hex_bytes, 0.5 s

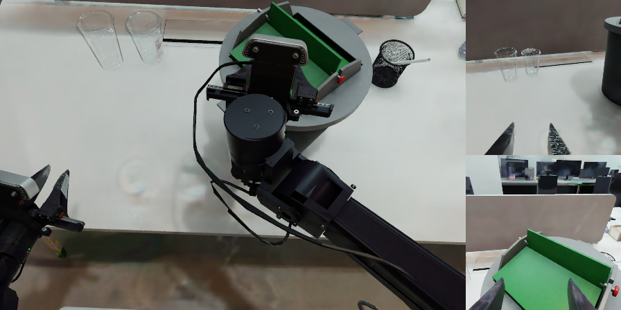R 73 406 349, 20 10 97, 98 -2 -20, 53. L -284 551 229, 23 17 96, 97 1 -24, 32. Camera 793, 2 90 44, 100 -2 0

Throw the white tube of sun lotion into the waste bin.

81D7E47D0800800800616800800800800800800A27
